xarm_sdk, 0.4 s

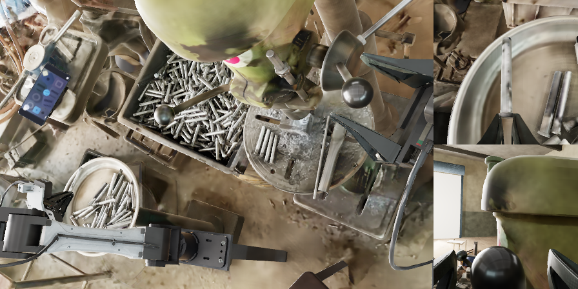R 199 -126 1204, 35 85 40, 91 -40 6, 70. L 90 685 786, 70 -12 -71, -21 -98 -4, 10. Camera 15 -201 1672, 22 44 -87, 13 -90 -43
right.set_servo_cartesian([198.8, -126.1, 1204.0, 8.8, -66.1, -122.0])
right.set_gripper_position(604)
left.set_servo_cartesian([89.8, 684.6, 786.0, -176.7, -45.0, -14.3])
left.set_gripper_position(87)

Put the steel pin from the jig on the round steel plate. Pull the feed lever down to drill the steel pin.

right.set_servo_cartesian([198.7, -126.1, 1204.2, 9.1, -66.1, -122.3])
right.set_gripper_position(605)
left.set_servo_cartesian([72.9, 677.0, 741.5, -180.6, -44.3, -10.2])
left.set_gripper_position(195)
